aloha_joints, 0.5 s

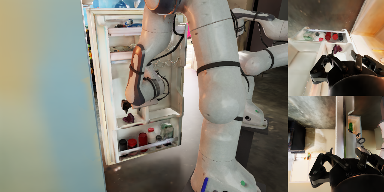R joints 23 -76 -64 -145 -1 114 -75, 339 -460 824, 54 72 -44, -80 60 0, 88. L joints 2 19 -25 -148 -2 193 12, 502 60 491, 39 -29 -87, 54 84 -4, 72. Camera -81 868 937, 50 -80 -34, -85 -53 0
[0.026, 0.325, -0.439, -2.581, -0.031, 3.376, 0.216, 0.81, 0.406, -1.328, -1.125, -2.526, -0.021, 1.988, -1.312, 1.00]

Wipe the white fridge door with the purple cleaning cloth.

[0.026, 0.332, -0.438, -2.575, -0.025, 3.379, 0.214, 0.82, 0.408, -1.326, -1.126, -2.534, -0.030, 1.996, -1.306, 1.00]
